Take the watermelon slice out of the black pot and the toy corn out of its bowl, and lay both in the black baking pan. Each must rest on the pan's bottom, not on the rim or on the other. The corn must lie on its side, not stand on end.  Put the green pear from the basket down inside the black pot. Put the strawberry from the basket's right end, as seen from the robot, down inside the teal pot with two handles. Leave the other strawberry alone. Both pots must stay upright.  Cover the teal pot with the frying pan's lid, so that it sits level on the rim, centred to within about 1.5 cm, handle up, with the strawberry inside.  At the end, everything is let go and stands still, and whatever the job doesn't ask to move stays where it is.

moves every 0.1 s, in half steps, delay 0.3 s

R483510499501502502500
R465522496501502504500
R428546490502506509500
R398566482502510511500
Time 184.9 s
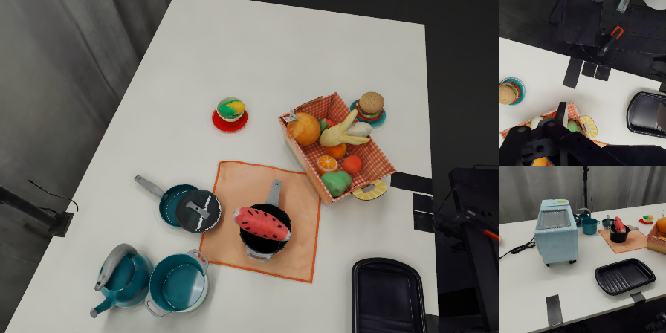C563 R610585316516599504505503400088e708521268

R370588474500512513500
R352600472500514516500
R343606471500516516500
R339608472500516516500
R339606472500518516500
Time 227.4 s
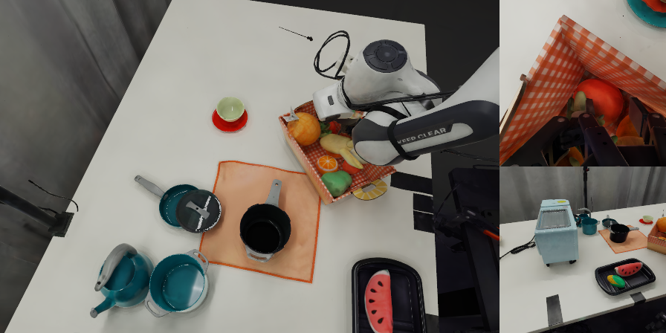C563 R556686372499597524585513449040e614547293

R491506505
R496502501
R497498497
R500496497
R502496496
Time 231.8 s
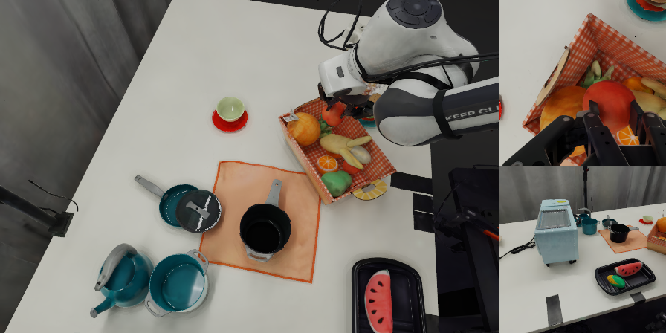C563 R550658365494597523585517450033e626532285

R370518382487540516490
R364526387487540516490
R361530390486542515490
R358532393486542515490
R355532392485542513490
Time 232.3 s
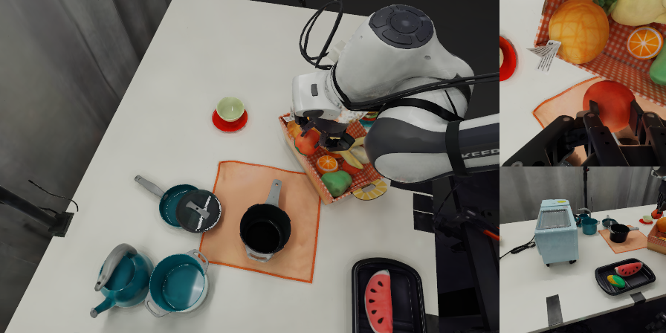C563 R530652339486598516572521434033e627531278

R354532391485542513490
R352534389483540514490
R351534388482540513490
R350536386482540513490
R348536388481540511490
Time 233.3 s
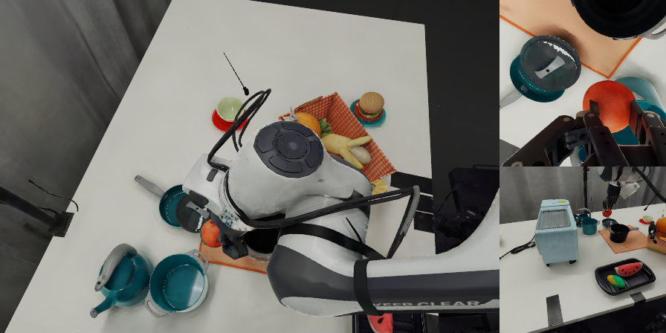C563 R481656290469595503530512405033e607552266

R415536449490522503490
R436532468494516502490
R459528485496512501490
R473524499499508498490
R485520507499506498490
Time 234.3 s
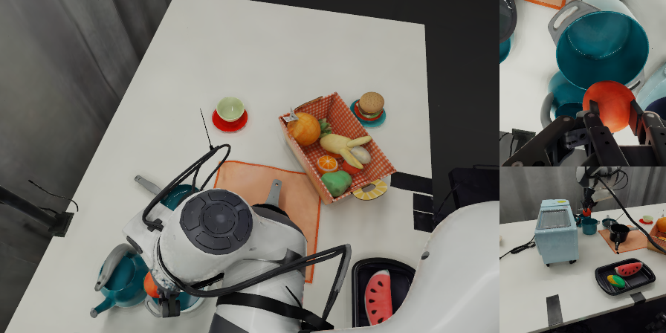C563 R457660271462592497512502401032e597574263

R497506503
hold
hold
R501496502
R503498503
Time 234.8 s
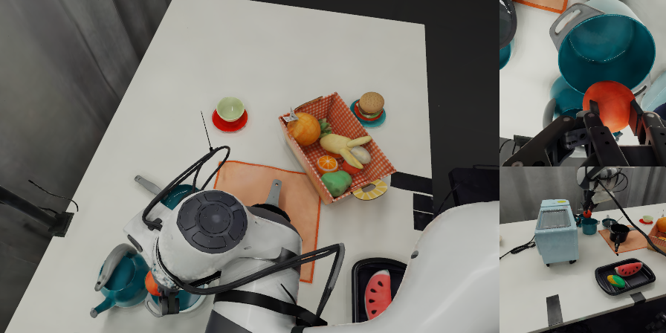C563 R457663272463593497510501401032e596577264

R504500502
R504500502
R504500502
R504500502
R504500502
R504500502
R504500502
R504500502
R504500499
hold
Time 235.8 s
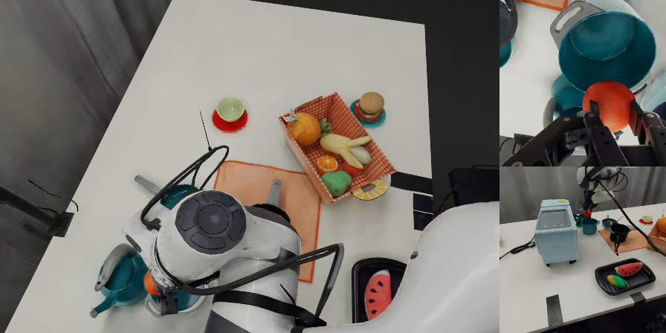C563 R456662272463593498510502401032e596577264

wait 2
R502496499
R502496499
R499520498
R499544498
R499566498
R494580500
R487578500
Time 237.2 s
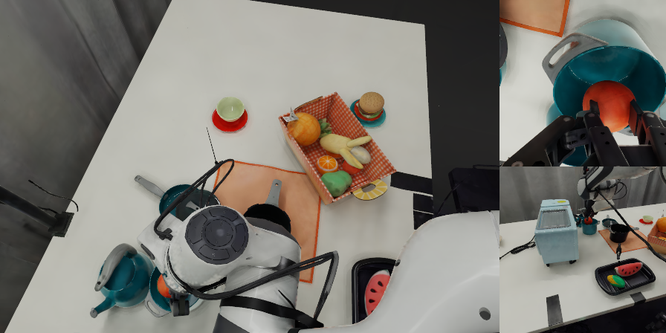C563 R460675272466594498510502401032e595582264

R477538501498500507490
R476526500498500507490
R476514500498500507490
R476506500498500507490
R479506500498500507490
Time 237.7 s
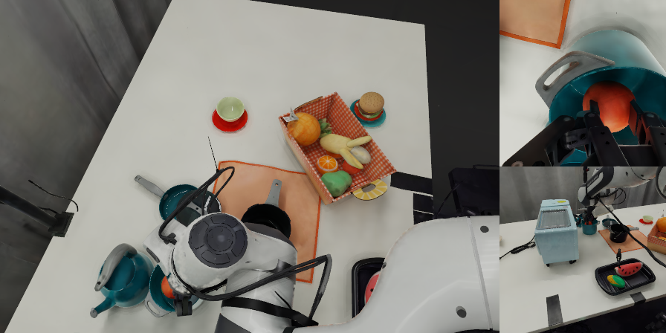C563 R460682272466594498510502401032e595587264

R479508500500500506490
R480506501500500506490
R480500498500500506490
R483492496
R488488495
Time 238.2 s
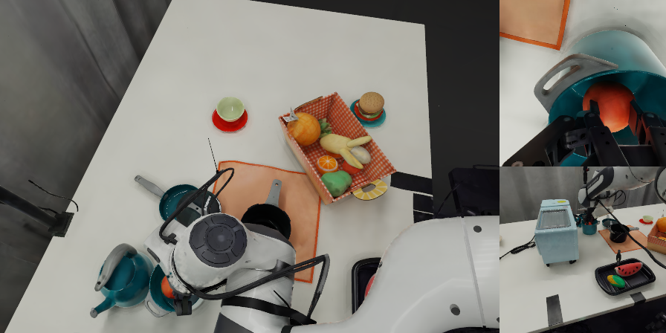C563 R459684273466594498510501400032e594590265

R493488495
R499492498
hold
R506502500
R506502500
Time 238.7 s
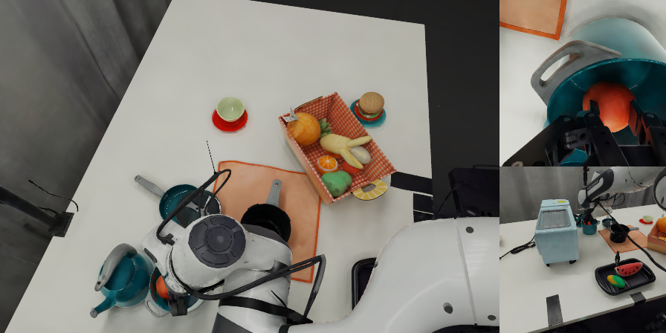C563 R456684272463593498510501400032e594593266

R506502500
R506502500
R506502500
R506502500
R506502500
R506502500
R504500499
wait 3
R502496499500500500514
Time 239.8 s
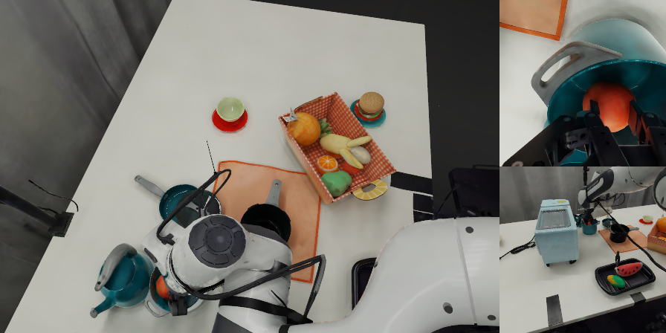C563 R457684272463593498510501400032e594593266

R502496499500500500510
R502496499500500500510
R502496499500500500505
hold
hold
hold
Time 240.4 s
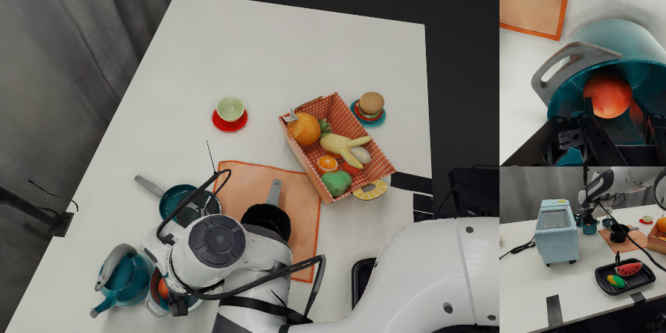C563 R457684272463593498510501400042e594593266

hold
hold
hold
hold
R507478502
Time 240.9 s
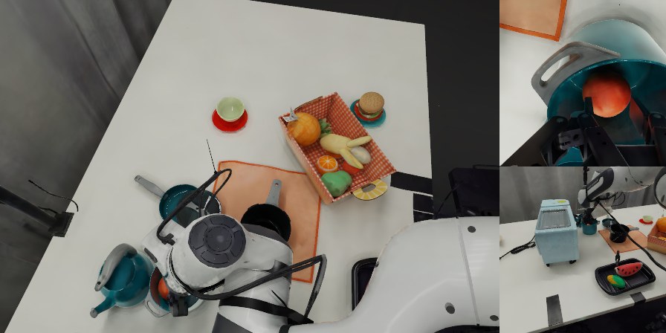C563 R457683272464593498510501400042e594592265

R517454501
R521430500
R526412499
R529398515
R531390534502500499500
R533432585502524496500
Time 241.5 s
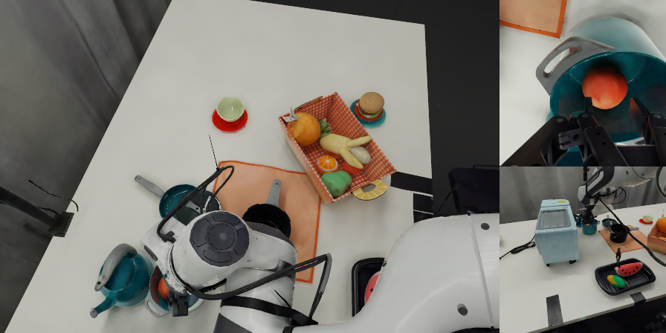C563 R458678272463593498509501400042e595585265

R531476629501546492500
R534524660499566490500
R529556670499574493500
R522566661500574497500
R514568646500570500500
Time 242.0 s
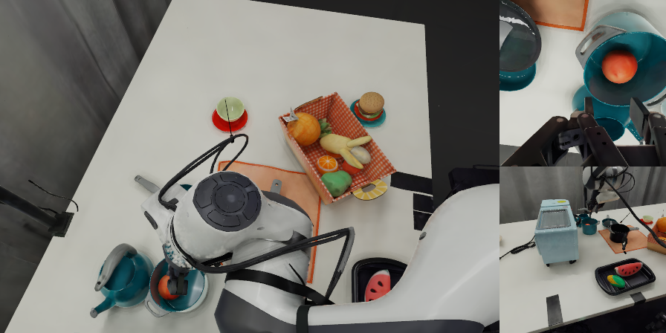C563 R462663283465593502495500400042e598572265

R506554611501554504500
R495540580501542504500
R482522544502524506500
R474510519501512507500
R470506505501506507500
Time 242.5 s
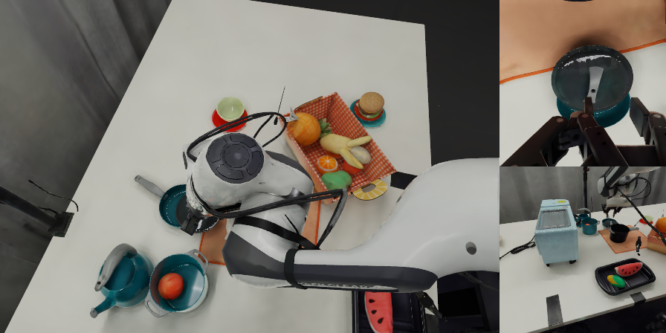C563 R470673311473595516454501411042e597575270

R470504502502502506500
R471504503
R474506504
R476504502
R475498498
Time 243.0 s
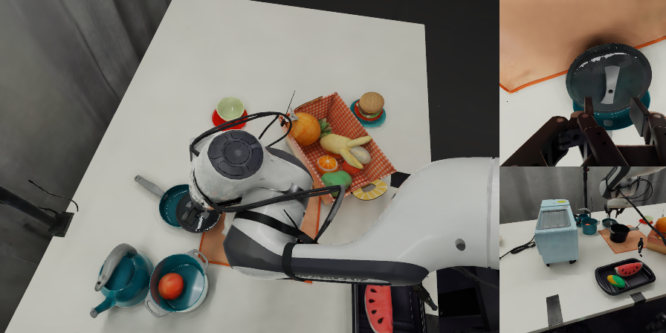C563 R471674315473595518447501415042e596577270

R478490495
R482486494
R492488497
R499492498
R503498500
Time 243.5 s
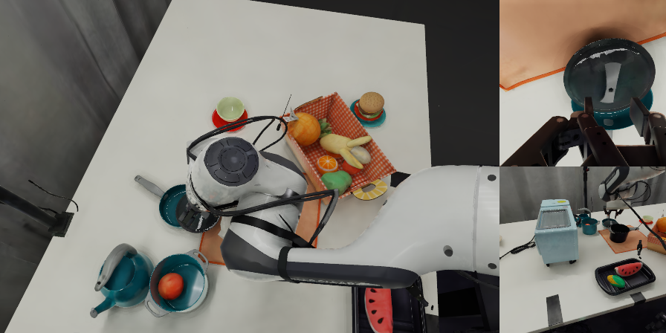C563 R468676315472594520447502415042e595581271

R506500500
R506502500
R506502498
R506502498
R505500496
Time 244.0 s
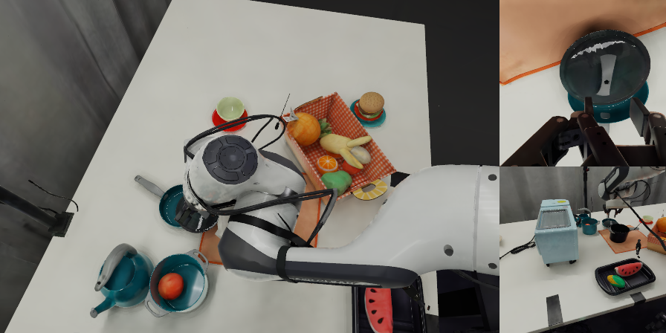C563 R467675315471594520447501415042e595581271

R505500496
R503500497
R503500497
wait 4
R497508500
R493518501499502498500
R493528504
R488534505498504501500
R487538506
R484540506501506504500
R485538505501506504500
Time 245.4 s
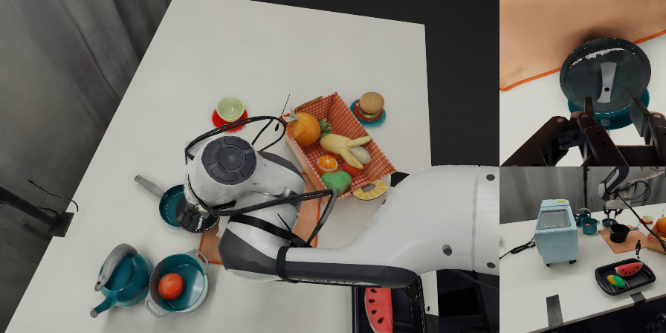C563 R468677315473594518446501416042e595582271

R489538502502506506500
R487526503502506506500
R485516505501506507500
R483508504501506507500
R483502504501504507500
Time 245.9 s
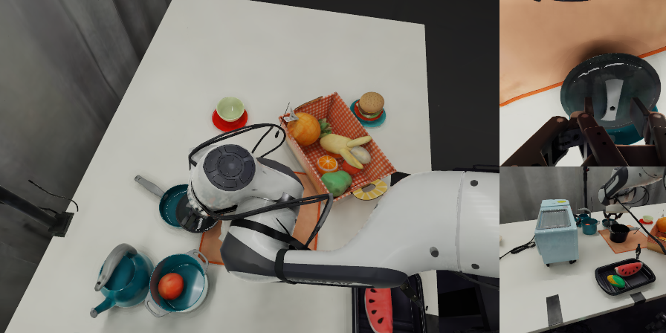C563 R469684315474595518446501416042e595586272

R483502504502504506500
R483502504502504506500
R484504503502504506500
R488504505
R492504507
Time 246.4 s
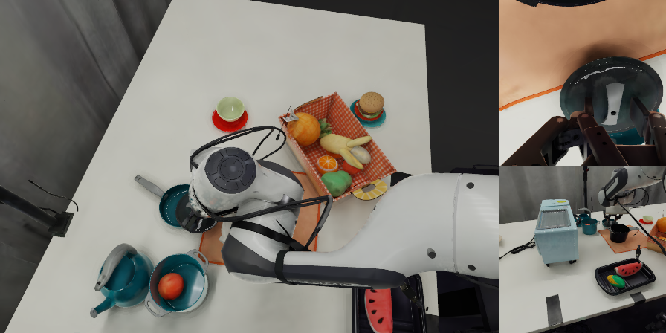C563 R469685315474595518445501417042e595587272

R497502505
R501502504
R503502503
hold
hold
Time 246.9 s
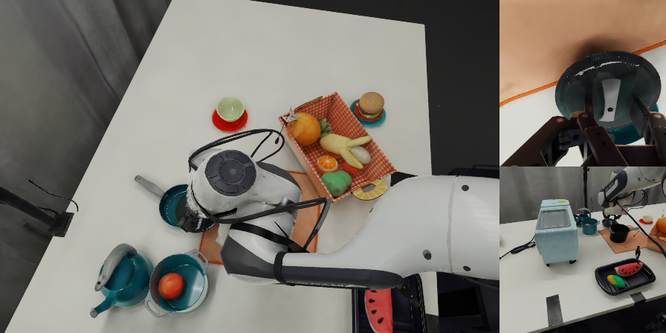C563 R467685315471594519444500417042e594588272

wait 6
R502500499502500499460
R502500499502500499460
R503502497500500500461
R505504496499500498470
R505504496499500498479
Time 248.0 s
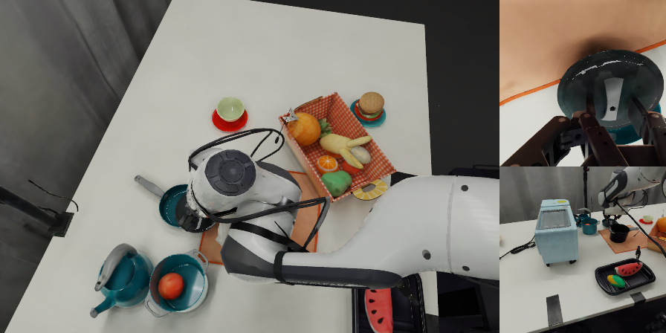C563 R467685316471594520444500417034e594589272

R505506496499500498488
R505506496499500498489
R505504496499500498489
R505504496
R505504496
R505504496
R505504496
R505504496
R505504496
R505504496
R505504496
R505504496
R505504496
R505504496
R505504496
R510480497
R515454495
R513414481499494498490
R508374467499488498490
R497348429497466500490
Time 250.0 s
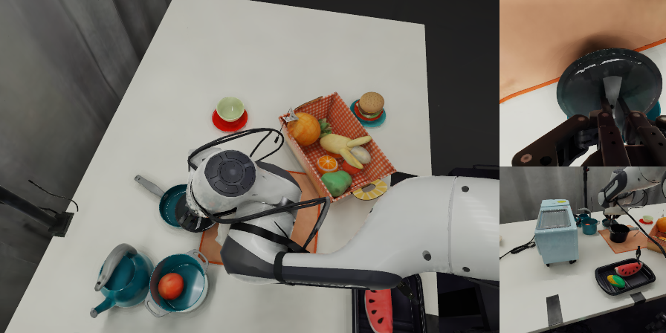C563 R467684316471594520444501417011e595587272

R495338396494446500490
R496342372493432501490
R499350361493426501490
R501356360495424504490
R502358361497422508490
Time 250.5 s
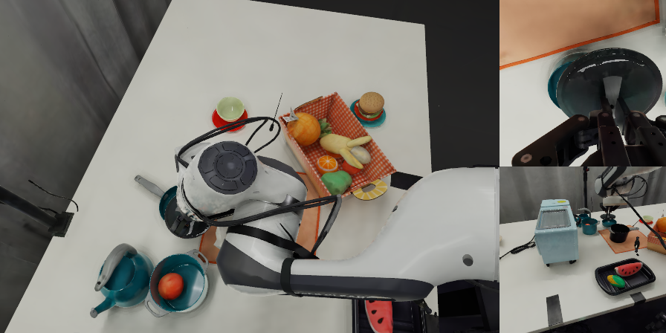C563 R464667306468593516457500410011e596576269

R497414376499434508490
R493466390499448508490
R497518434501468507490
R501546473502480506490
R497532503502490506490
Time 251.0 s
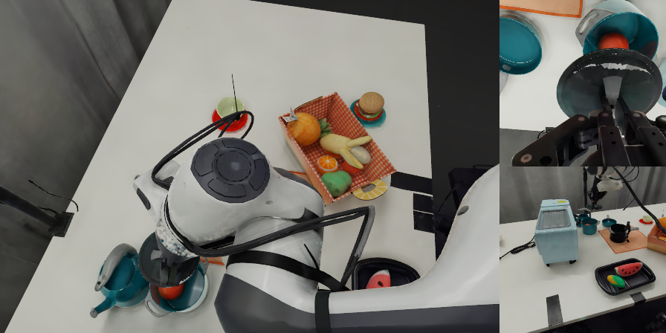C563 R461648278462592498499497400011e601563266

R492508512504494507490
R488484513502494509490
R486470512501494507490
R488466510501496507490
R488468510501496507490
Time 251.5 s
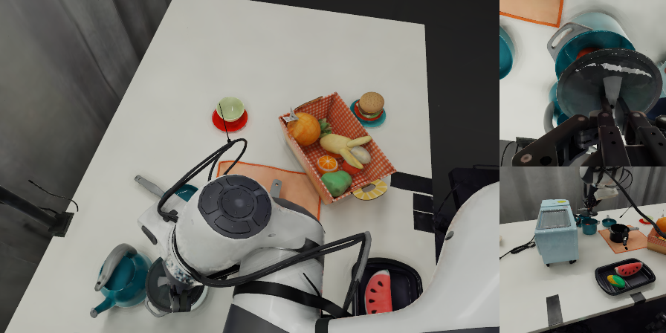C563 R463657271463593494508497400011e600565265

R489470509500496506490
R494476505
R496486501
R499494498
R502502496
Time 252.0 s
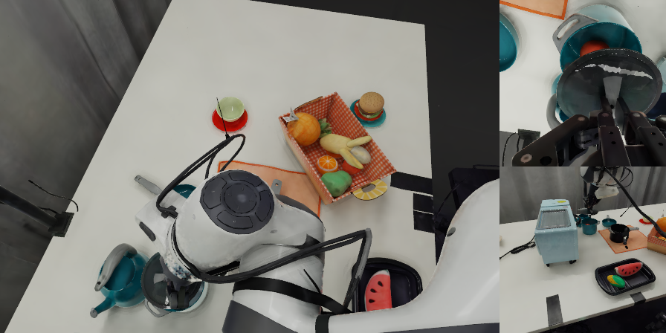C563 R462654272461592495510498400011e600564265

R502506496
R503506497
R502506499
R503504500
R503504500
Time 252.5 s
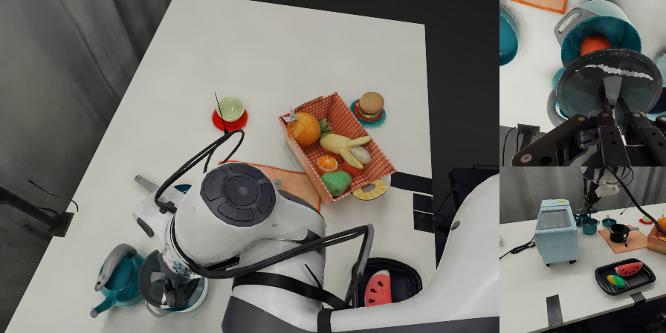C563 R461653272460591494510498401011e601563266

R501504502
R501504502
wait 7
R493520501
R487538500
R487556500
R486566502
R483560502
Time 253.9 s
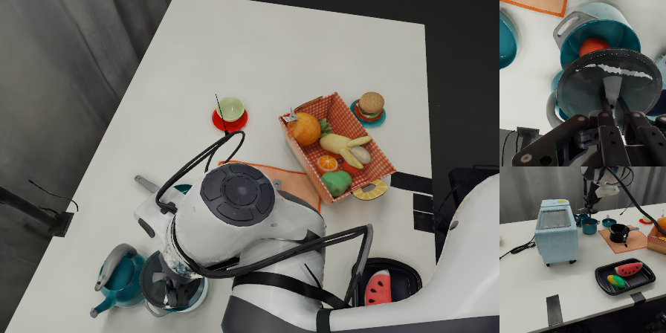C563 R462654272461592494510497401011e600564266

R480550501500500506490
R479536500501500507490
R480524498499498508490
R482520497500498506490
R482518497500498506490
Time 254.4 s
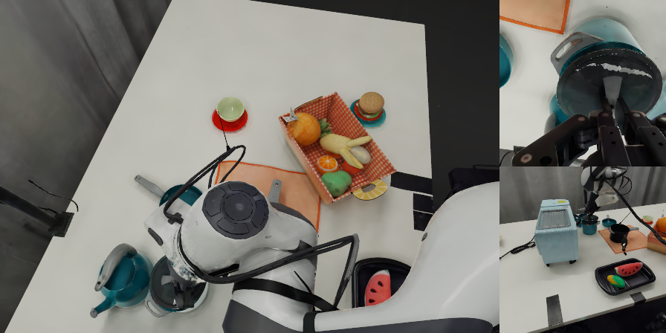C563 R463666273463593494509498400011e598570266

R487518498
R492520497500500506490
R492514497500500506490
R492506499
R493504498
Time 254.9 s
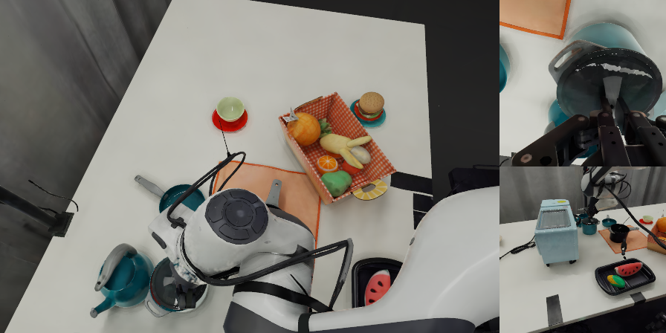C563 R463671273463593494510498400011e597572266

R493504498
R493504498
R493504498
R496504498
R497504500
R500506500
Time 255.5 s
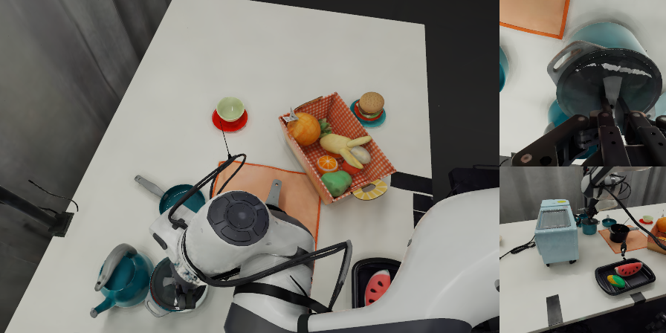C563 R462671273461592494509498400011e597573266

R500504500
hold
hold
hold
R503500500500500500534
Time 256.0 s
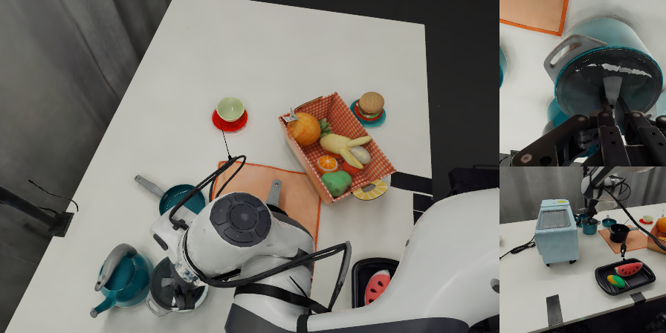C563 R461672273460591494510498400011e597574266

R503500500500500500534
R503500500500500500533
R500498500500500500524
R500498500500500500515
R500496500500500500507
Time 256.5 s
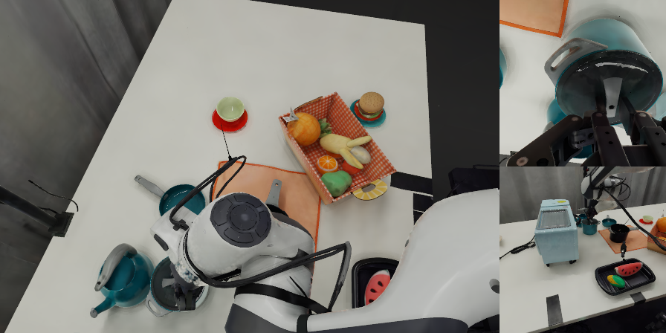C563 R462672273460592494510498400025e597574266

R500494500
R500494500
R500494500
R500494500
R500494500
R500494500
R500494500
R510470499
R520448502
R539422512500496497523
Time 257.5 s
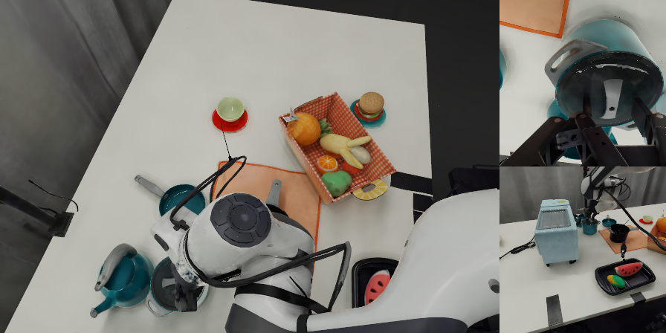C563 R462672273460592494510498400045e597573266

R555404521502494496523
R595428553504480489521
R630460581507466484512
R661492602507456478500
R677508609508452475500
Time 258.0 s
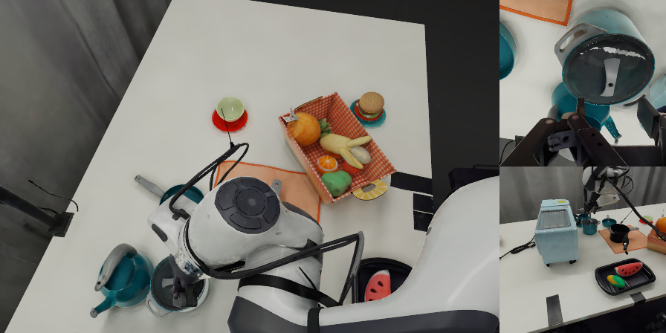C563 R463661275459591494512499401060e600565268

R685510605506450476500
R684508598505448478500
R681504595503446479500
R680502596502446480500
R677502599502446480500
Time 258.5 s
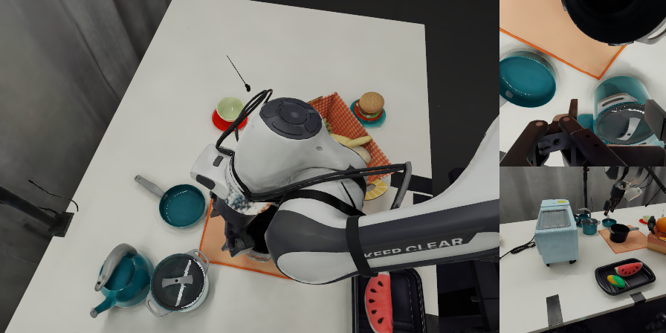C563 R487660295471595489538501408069e609549278

R674502601501446483500
R671502604500446484500
R669502605500446484500
R666502605497446484500
R664502605497446484500
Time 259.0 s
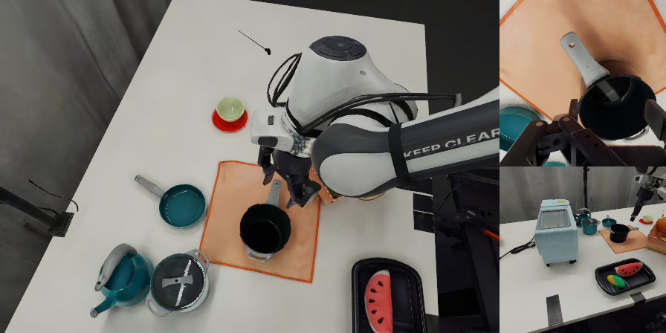C563 R517661316486597482567496426069e620538288

R642502592497454487500
R621502580495460488500
R589500558498472491500
R564498540501480492500
R541496523502488493500
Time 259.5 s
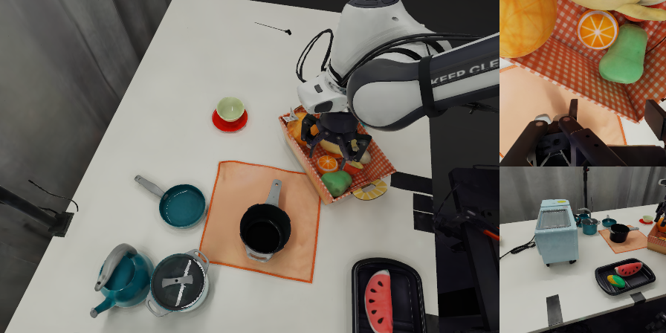C563 R545663335499597476587489452069e629534296

R526494512502492493500
R519494510503496495500
R518494511505498493500
R516494513505500493500
R516494513505500493500
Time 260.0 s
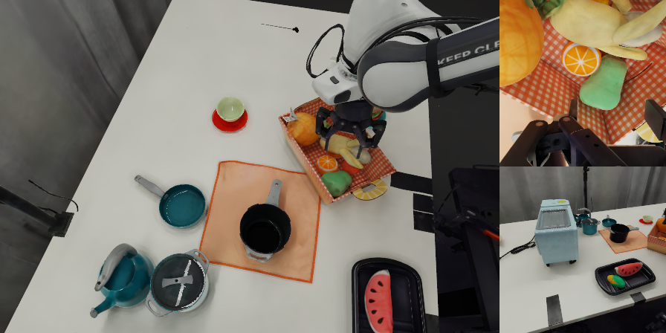C563 R553663340503597474592487462069e631533298

R513494510503502495500
R509496508
R505498503
hold
hold
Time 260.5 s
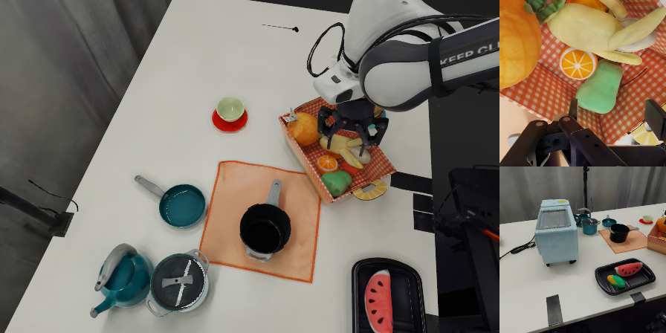C563 R555663341505597475592486464069e631533298

hold
hold
hold
hold
hold
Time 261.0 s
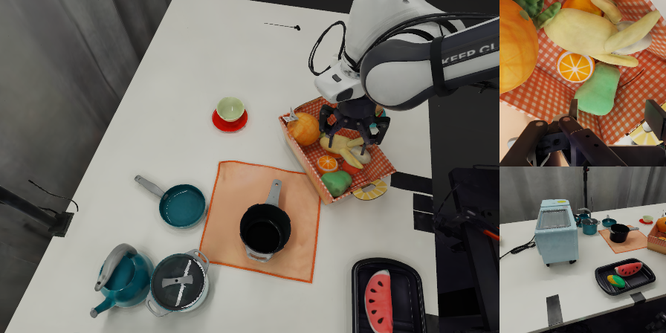C563 R556663342506597476591485462069e631533298

hold
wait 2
R500512494500520494483
R501524486501540489483
R502534477501554483485
R501544473502562480495
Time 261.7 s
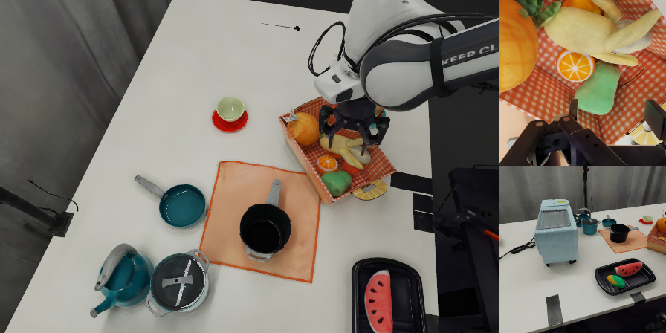C563 R556663342506597476591485461067e631533298

R498550470503566482500
R497552471501568483500
R493552477501560486500
R491552484501552489500
R488548492502534496500
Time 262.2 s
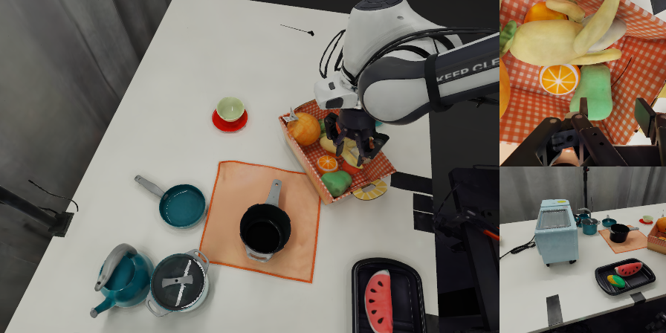C563 R558667337510596475570475433051e629534297

R486546496500522500500
R484544500500512503500
R484544500500508503500
R483544502498506504500
R483544502498504504500
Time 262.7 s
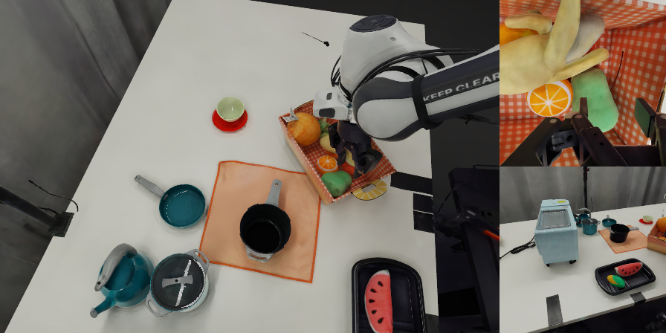C563 R559674334511596474550472418051e626536296

R481544503498504504500
R480544501500504506500
R477546501500504506500
R477546501498502507500
R480546498497502505500
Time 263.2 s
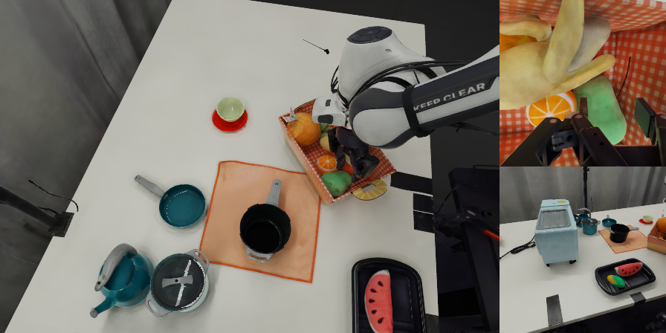C563 R560679334512596474549472417051e624538297

R483546499497502505500
R480536498497500505500
R477528498498500507500
R476520500497500508500
R476516500497500508500
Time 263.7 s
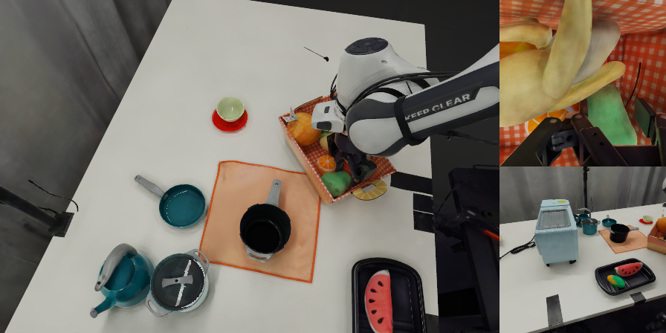C563 R560685334512596475548472417051e622541298

R476514500497500508500
R476514500497500508500
R480514501497500505500
R487512503
R493508504
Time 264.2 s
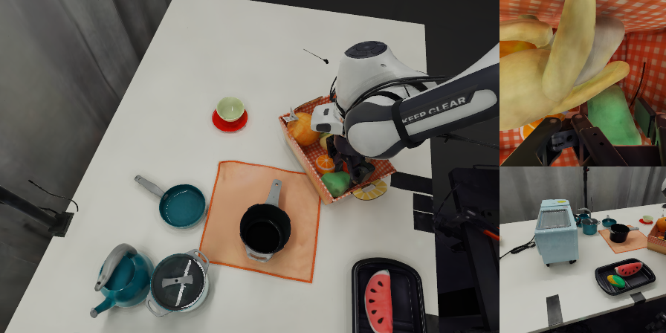C563 R560686334511596475548473417051e621542298

R497504503
R500500503
hold
R502496499
R502496499
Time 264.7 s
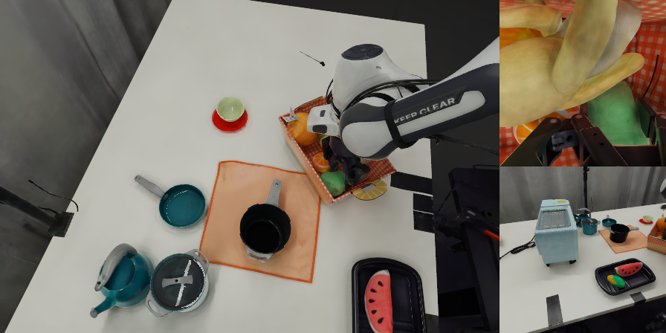C563 R557688334509596474548473417051e620543299

R503496497
R503496497
R503496497
R503496497
R503496497
R503496497
R503496497
R503496497
R503496497
R503496497
R503498497
R503498497
R504498499
R504500499
R504500499500500500460
R504500499500500500460
R502500499500500500460
R500500500500500500461
